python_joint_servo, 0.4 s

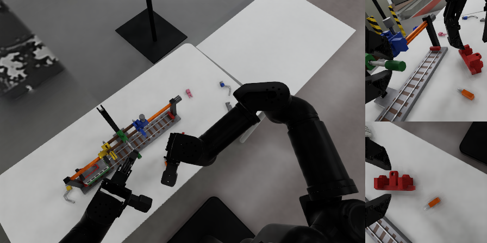R joints 93 -144 -62 -113 4 53 68, 441 -171 110, 12 -20 -97, 87 50 0, 43. L joints -105 26 -144 -102 -7 12 9, 539 -11 179, 46 -65 -60, 2 69 -73, 16. Camera 242 6 1053, 28 -27 -92, -69 -72 0
right.servo_j([1.617, -2.521, -1.078, -1.977, 0.076, 0.918, 1.180])
right.gripper.move(0.043)
left.servo_j([-1.827, 0.448, -2.521, -1.782, -0.117, 0.214, 0.164])
left.gripper.move(0.016)

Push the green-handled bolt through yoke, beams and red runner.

right.servo_j([1.631, -2.547, -1.060, -1.943, 0.084, 0.911, 1.172])
right.gripper.move(0.044)
left.gripper.move(0.000)
